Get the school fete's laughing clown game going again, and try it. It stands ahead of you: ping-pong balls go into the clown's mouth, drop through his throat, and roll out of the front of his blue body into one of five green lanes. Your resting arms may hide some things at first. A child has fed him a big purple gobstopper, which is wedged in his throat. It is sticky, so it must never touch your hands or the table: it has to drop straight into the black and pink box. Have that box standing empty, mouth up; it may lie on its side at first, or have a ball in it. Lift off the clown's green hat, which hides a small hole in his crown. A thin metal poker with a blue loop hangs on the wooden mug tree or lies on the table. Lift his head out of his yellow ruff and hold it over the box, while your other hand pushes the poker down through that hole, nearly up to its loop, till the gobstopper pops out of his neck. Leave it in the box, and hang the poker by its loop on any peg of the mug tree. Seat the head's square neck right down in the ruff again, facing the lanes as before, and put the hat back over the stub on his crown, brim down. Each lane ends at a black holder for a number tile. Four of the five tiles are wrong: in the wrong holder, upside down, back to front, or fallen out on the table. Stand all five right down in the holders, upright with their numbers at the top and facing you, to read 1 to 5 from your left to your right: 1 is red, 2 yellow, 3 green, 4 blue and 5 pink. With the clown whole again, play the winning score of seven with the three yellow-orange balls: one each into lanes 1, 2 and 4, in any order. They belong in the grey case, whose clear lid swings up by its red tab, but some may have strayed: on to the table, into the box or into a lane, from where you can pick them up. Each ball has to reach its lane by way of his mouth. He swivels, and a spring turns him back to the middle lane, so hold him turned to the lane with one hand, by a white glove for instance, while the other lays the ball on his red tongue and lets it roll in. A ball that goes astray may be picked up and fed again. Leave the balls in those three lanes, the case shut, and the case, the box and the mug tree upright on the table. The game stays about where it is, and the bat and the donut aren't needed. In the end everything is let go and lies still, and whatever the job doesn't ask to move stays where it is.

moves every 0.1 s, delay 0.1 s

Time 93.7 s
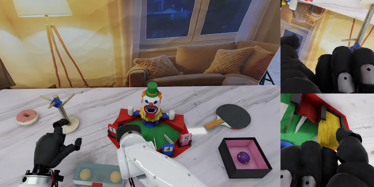C544 R481661346476597508468500405024e557616259 L437633337559530575437459566056e413611203

hold
hold
hold
R500500500500500500474 L504499495498504497467
R500500500500500500474 L508498490497509493467
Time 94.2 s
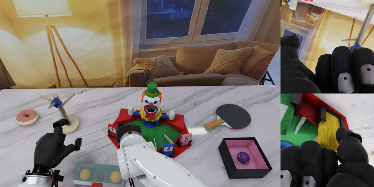C544 R481661346476597508468500405007e557616259 L438633336561530573438462568039e412610202

L513496484496514488490
L517495479495518485500
R500490500 L519495476494520484500
R500480500 L519495476494521484500
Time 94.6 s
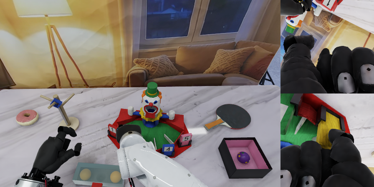C544 R481660346476597508468500405007e557616259 L445631328583518553450480584024e406607201

R499469500501499501497 L519495477494520485500
R498465499501498502497e504499501 L517497478494519485500
R493462486502490510497e516503488 L514499482495516488500
R488463473502483518497 L511501487496512492500
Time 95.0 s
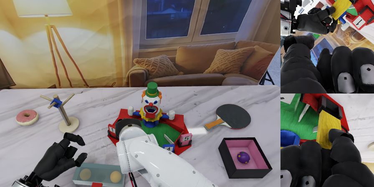C544 R478646342466594505479498402008e563615257 L453629318597500526474497597024e400603202

R490466466502481519497 L506500494498506496500
R490466465502480520497 L501501499
R490466466502480520497 L499500500
R492468468502481518497
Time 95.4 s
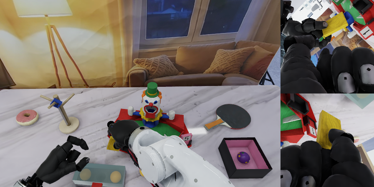C544 R473633329443582495506498400007e572616249 L454629317597498523477499597024e398602203

R494475475501486514497
R497482482501490510497
R498491491501495505497
R500498498
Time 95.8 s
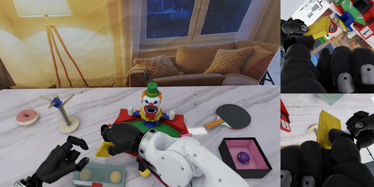C544 R471626321432572486522501402007e577615245 L454629317597498522478499597024e398602204

R500499500
hold
L507503503
L514506504500499501500
L520508505
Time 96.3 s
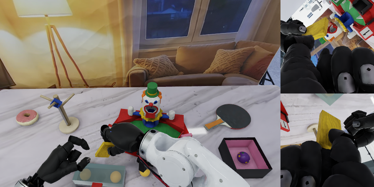C544 R471626321432572486522501402007e577615245 L456631318597500523477499597024e399604204

L521507506
L518506506
L514504504
L507502502
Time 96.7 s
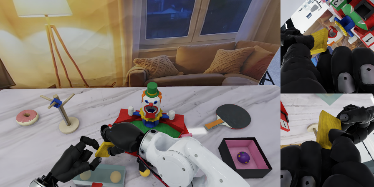C544 R471626321432572486522501402007e577615245 L463633319597499523477499597024e403607205

L503500501
hold
hold
L501500501500500501474
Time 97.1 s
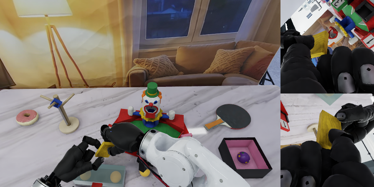C544 R471626321432572486522501402007e577615245 L464633319597499523477499597024e404608206

L501500501500500501474
L500499500500500500495
L500499500500500500495
L500500500500500500495
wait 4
R500500500500500500525
R500500500500500500525
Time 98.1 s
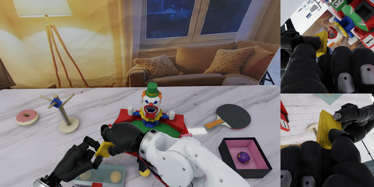C544 R471626321432572486522501402011e577615245 L464634320597500523477499597009e404608206

R500500500500500500513
hold
hold
hold
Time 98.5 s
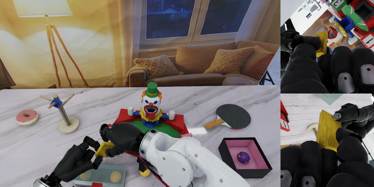C544 R471626321432572486522501402024e578615245 L464634320597500523477499597009e405608206

hold
R505489501 L498508502502499502496
R510478502 L496516504503498503496
R525466506494499501500 L503510516509494509496
R537461508487497502500 L512500527516491515496
R550460515482497502500 L517490530519490515496
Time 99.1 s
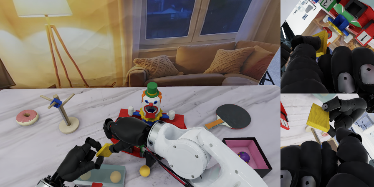C544 R479615321432568474526490404024e581612248 L466637325595510531471481594009e410612209

R556463516477497502500 L517490528519490516496
R555470519475499502500 L517491521520490517496
R550475520474500501500 L517491515520489517496
R540485518472503500500 L518492509519490517496
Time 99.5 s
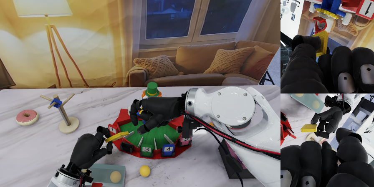C544 R499602324432551447532456416024e587606257 L472634334584523550467447579009e419617213

R531491518472505499500 L519492506519490516496
R525497514472507499500 L519492505519490517496
R523499514473509499500 L520493504519490517496
R521500513473511499500 L519492502520490517496
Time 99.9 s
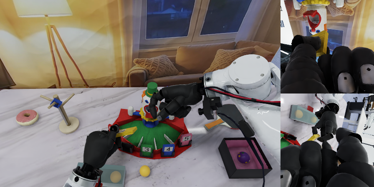C544 R510600329427527437525425439024e589600264 L479630336568526569475420554009e425619216

R521500512474513499500 L519493501519491517496
R516507511475515499500e512490500 L519493495519491517496
R513514510475516500500e511493497 L518493490519490517496
R505531509476517500500 L518494484518490517496
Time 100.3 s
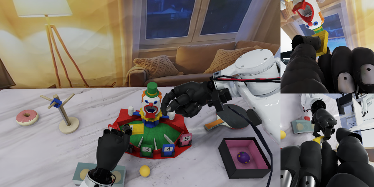C544 R516602334415505448515407467024e590599265 L486627334550519584493404526009e429620219

R498541509477519501500 L518494480518491517496
R489550506478519502500 L514497481514493513496
R486554506479519503500 L511499485509495509496
R487546503483515503500 L506500492504498505496
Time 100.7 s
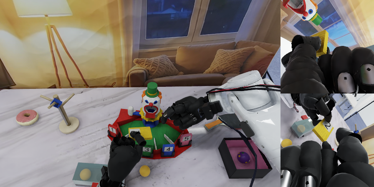C544 R512617338404488473514401492024e588603261 L492625328537508592511401505009e432621218

R493545502485513498500e513494495 L502501498
R498529499492506497500
R500510498
R501502500
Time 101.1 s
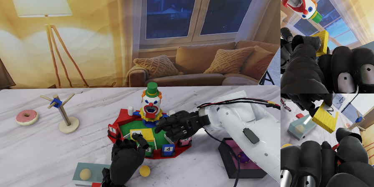C544 R511628338402487485513401503024e591602259 L492625327537509593512401504009e432620217

hold
hold
R511495506501494503500
R522490511502488506500
R530489517502487506500 L507496501500505501496
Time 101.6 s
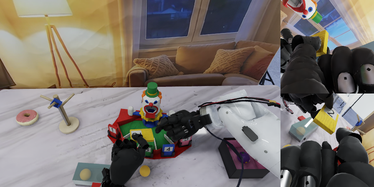C544 R514626339405482476518402503024e592598264 L492625327537509593512401504009e431620218

R529489517502487506500 L513493503499509502496
R517494512501493503500 L519487507499514504496
R505498507 L525484509499519506496
L521483508500516505496
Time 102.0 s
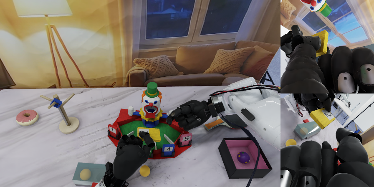C544 R522623344409477465523403504024e592590272 L500623329554515583519402505009e428621222

Re502495502 L516485507500512503496
Re503495502 L509492504500507501496
R501502500 L502496502
hold
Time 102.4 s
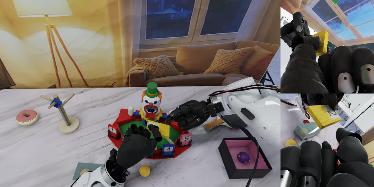C544 R522624344409478465523403504024e592589273 L504619331562516576522402502009e425620228

hold
hold
hold
hold
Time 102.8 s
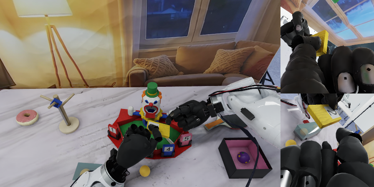C544 R521624343409477465523403504024e592589273 L505619330563516576522402502009e425620228

hold
hold
R492498490
R483496480500501498500
R482499475
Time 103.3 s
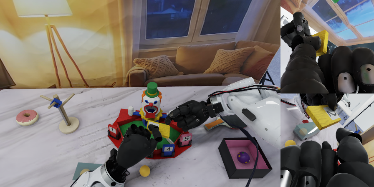C544 R519623341408479466521402503024e594590271 L504619330563516576522402502009e425620228

R486501476
R493502486
R497501494
hold
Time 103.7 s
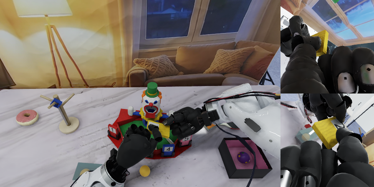C544 R515623335409479466521402503024e596592266 L504619330563516576522402502009e425620228

hold
R500500499500500500474
R500500499500500500474
hold
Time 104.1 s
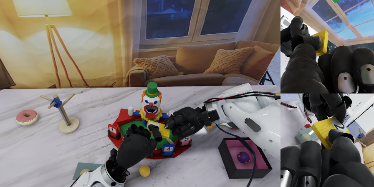C544 R515623335409479466521402503008e596592266 L505619330563516576522402502009e425620228

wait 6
L500499500500499500521
L500499500500500500521
L500500500500500500512
hold
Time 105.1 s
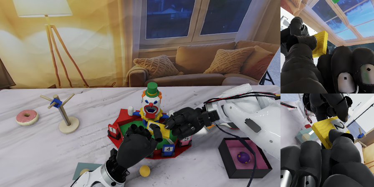C544 R515623335408479466521402503008e596592266 L505619331562516576522402502022e425620228

hold
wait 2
L498500487
L495500474
L493500459488502497500
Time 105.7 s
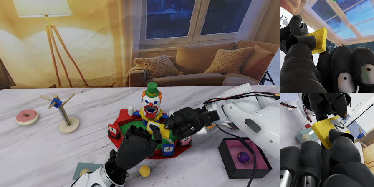C544 R515623335409479466521402503008e596592266 L503618324563517576521402505022e421618221

L493498450478504493500
L494494452474505491500
Re503493503 L494494460471505490500
R501499508502501501497e502492506 L494491474471505490500
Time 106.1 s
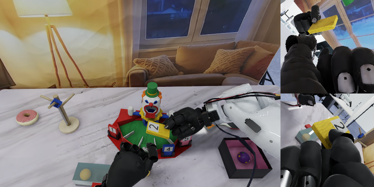C544 R515623335409478466522403504008e596592266 L501617309570533563511408536022e414613208

R504500517505501500497 L494492485471505490500
R501498510514505501497 L493490495472504490500
R498497498522509503497 L493491500472504490500
R497498487525509504497 L493490503472505491500
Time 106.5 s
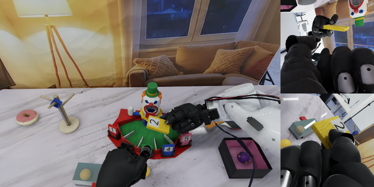C544 R515622339406485469522405477008e599592260 L498614306581546537502436576022e409609201

R497500485525509503497 L493490504473505491500
R496499485525510503497 L492488512474504491500
R496499484526510504497 L492488521473504490500
R495500484525509504497 L492487534474504490500
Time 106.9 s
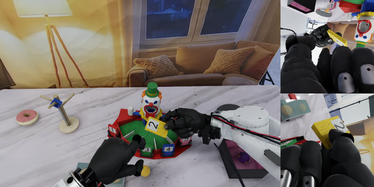C544 R515621335403492478520421442008e604594247 L496612309589545513501469595022e410611206

R495501484524509504497 L492487544475504491500
R496500485525510504497 L493490542481503494500
R496500485525510505497 L494490535487502495500
R496500486524510505497 L497495519493500497500
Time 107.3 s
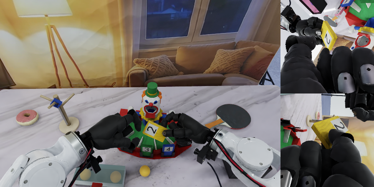C544 R514620331401495489512451413008e604597236 L494609324593536495505500600022e413616221

R495500487524510505497 L498497508
R496500488524510505497
R497502489523510505497
R498502492517508504497
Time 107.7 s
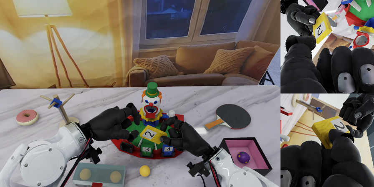C544 R512619326400494500501489401008e598603229 L493608326594535496504501600022e414617225

R500502495512506504497
R501500499506503503497e487510493
Re493505496
R502499501
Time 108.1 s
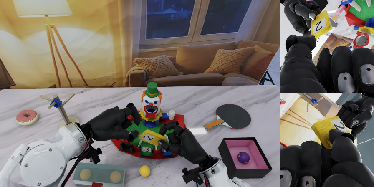C544 R511620325400491504496500400008e593608226 L493608326594535496504501600022e414617225

hold
hold
hold
hold
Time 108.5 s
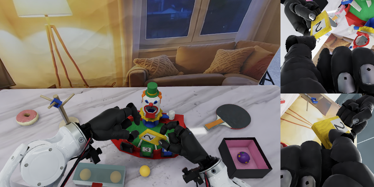C544 R511620325401490504496500400008e593608226 L493608326594535496504501600022e414617225

L506506499501499500500
L511512499
L516516496501499499500
L516517497501498499500
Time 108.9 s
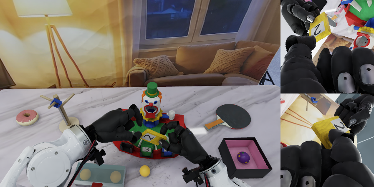C544 R512620325401490504496499400008e593608226 L497612326594535499501498600022e417618224

L515515496
L512512497
L507507498
L503503499
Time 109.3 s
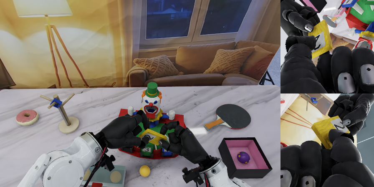C544 R512620325401490504496499400008e593608226 L501616325594535500501499600022e419618222

hold
hold
L500501499500500500476
L500501499500500500476
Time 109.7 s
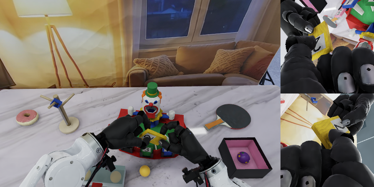C544 R512620325401490504496499400008e593608226 L501616325594535500501499600009e419619222

L500501500500500500495
L500501500500500500495
L500501500500500500495
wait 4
R500500500500500500523
R500500500500500500523
R500500500500500500512
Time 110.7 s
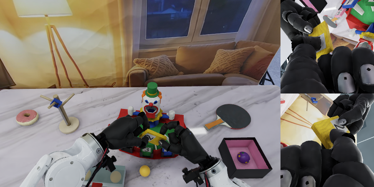C544 R512620325401490504496499400022e593608226 L501616325594535500501499600009e419619222

hold
hold
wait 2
R509496499 L490506503500501503495
R518492497 L480512506501501506495
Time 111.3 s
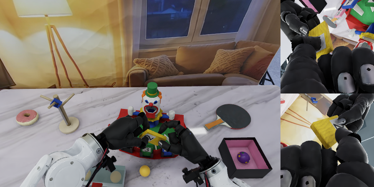C544 R513619325401489504496499400022e594607225 L501617325593536498502499600009e417618224

R521491496 L477522516503504517495
R520491496 L480528522504507525495
R512495497 L482528526505509529495
R503499498 L483529526505509530495
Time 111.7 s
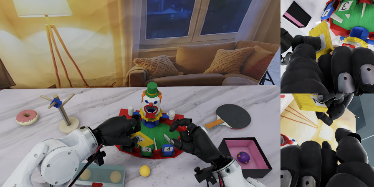C544 R521616324401490505495499400023e599603224 L492629332577563493512497599009e412616234

L484528526506509530495
L484528525506509529495
L485528524505509528495
L486528523504509527495
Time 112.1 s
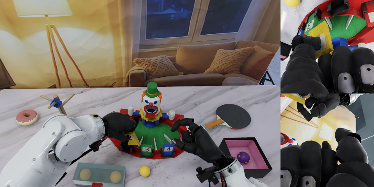C544 R521616323401490505495499400023e599603224 L485642341542590491526497597009e409612248

L492525516502506517495
L498523509501502507495
L499515503
L500505500
